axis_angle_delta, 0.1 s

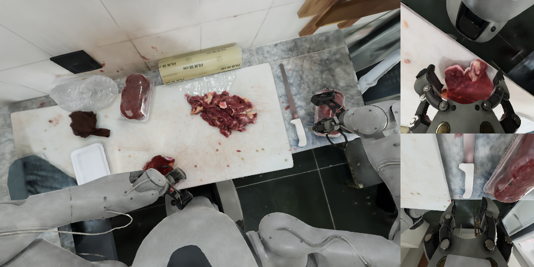R 264 -577 107, 0 0 -100, 0 -100 0, 54. L 172 72 6, -22 -14 -97, -54 84 0, 121. Camera 311 -92 782, 7 -2 -100, -25 -97 0

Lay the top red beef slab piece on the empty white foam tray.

right position: 0.0 0.0 0.0; rotation: 0.32 0.39 0.87 0.1; gripper: 5.6
left position: -0.1 0.0 -0.4; rotation: 0.51 0.86 0.04 0.2
